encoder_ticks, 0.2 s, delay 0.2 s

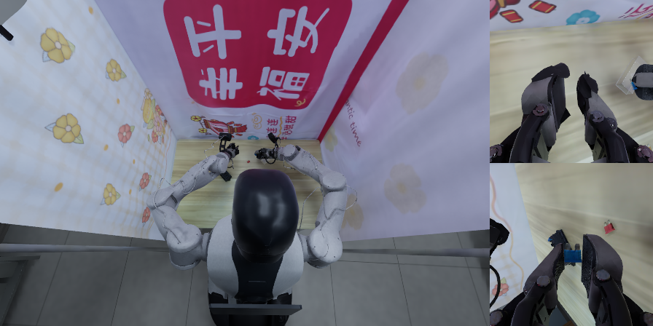R joints -5 -63 -24 -58 69 -5 30, 555 -34 106, 30 77 -56, -9 -57 -82, 16. L joints 34 -52 -23 -93 8 31 -21, 566 95 163, 71 -37 -60, -23 -93 30, 8. Camera -7 28 1303, 38 1 -92, 1 -100 -1
1991,1335,1776,1382,2828,1990,2390,16,2437,1455,1787,992,2136,2398,1808,8

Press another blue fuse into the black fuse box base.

1903,1300,1945,1331,3011,2167,2188,9,2437,1446,1792,997,2142,2402,1809,7
